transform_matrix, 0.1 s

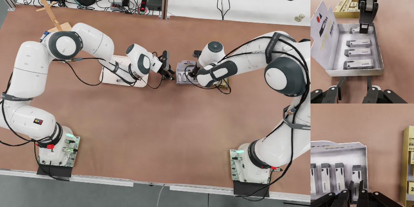R 459 -228 31, 13 2 -99, 2 -100 -1, 14. L 469 -81 21, 2 -71 -71, -100 -2 0, 40. Camera -210 -8 1085, 41 2 -91, 9 -100 2
right matrix: 0.992 0.022 0.127 0.459 0.020 -1.000 0.016 -0.228 0.128 -0.014 -0.992 0.031; gripper: 0.014
left matrix: 0.017 -1.000 0.018 0.469 -0.706 -0.025 -0.708 -0.081 0.708 0.000 -0.706 0.021; gripper: 0.040

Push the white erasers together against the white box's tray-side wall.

right matrix: 0.992 0.018 0.123 0.467 0.015 -0.999 0.028 -0.221 0.123 -0.026 -0.992 0.021; gripper: 0.000
left matrix: 0.018 -1.000 0.015 0.469 -0.707 -0.023 -0.707 -0.079 0.707 0.002 -0.707 0.022
